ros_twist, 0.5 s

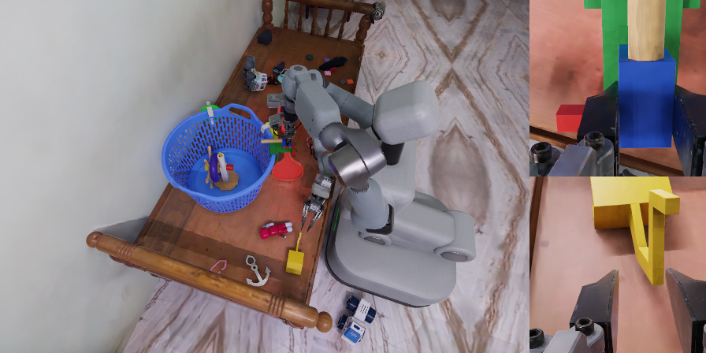R 198 211 75, 10 80 -60, 99 -5 10, 25. L 365 -38 313, 3 2 -100, 34 -94 -1, 22. Camera 241 638 1180, 16 -49 -86, -95 -31 0

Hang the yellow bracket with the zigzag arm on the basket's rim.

right_twist: {linear: {x: 0.000, y: 0.000, z: 0.000}, angular: {x: 0.00, y: 0.00, z: 0.00}}
right_gripper: {position: 0.025}
left_twist: {linear: {x: 0.000, y: 0.000, z: 0.001}, angular: {x: 0.01, y: 0.01, z: 0.00}}
left_gripper: {position: 0.035}
